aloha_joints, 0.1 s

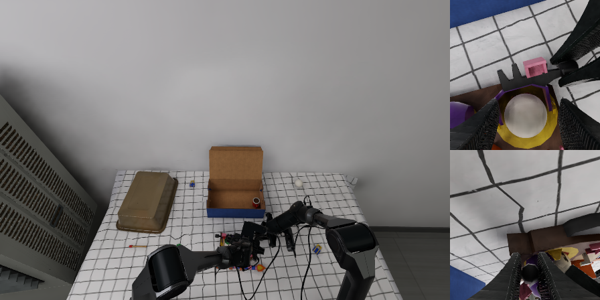R joints 13 110 -54 54 51 69, 280 -91 45, -10 63 -77, -98 5 18, 14. L joints -64 109 -61 44 29 -82, 253 -40 56, 48 -17 -86, -32 -95 1, 49. Camera -67 48 936, 69 1 -73, 1 -100 0
[-1.111, 1.896, -1.069, 0.769, 0.512, -1.426, 0.49, 0.233, 1.927, -0.950, 0.942, 0.885, 1.196, 0.14]

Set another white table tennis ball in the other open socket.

[-1.119, 1.816, -1.058, 0.685, 0.572, -1.337, 0.49, 0.233, 1.927, -0.950, 0.942, 0.885, 1.196, 0.08]
